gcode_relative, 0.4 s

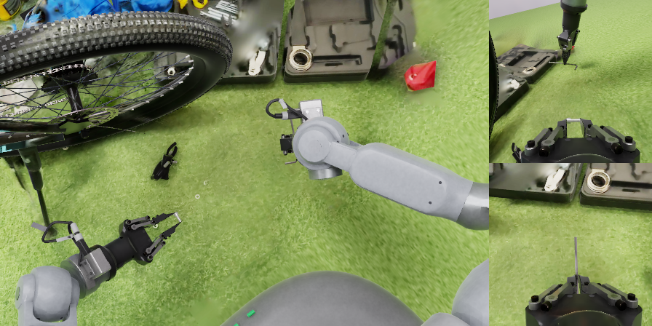R 431 -324 131, 31 -15 -94, -47 -88 -1, 4. L 432 -14 192, 4 -85 -52, -98 7 -19, 20. Camera 159 18 1390, 23 -17 -96, -60 -80 0

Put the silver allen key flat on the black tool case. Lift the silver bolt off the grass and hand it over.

T1 G91 G1 X54.2 Y-88.1 Z9.7 A-1.5 B-2.0 C-1.8 S0.0
T2 G91 G1 X-0.4 Y-17.5 Z8.4 A-0.7 B-1.0 C-2.3 S9.1
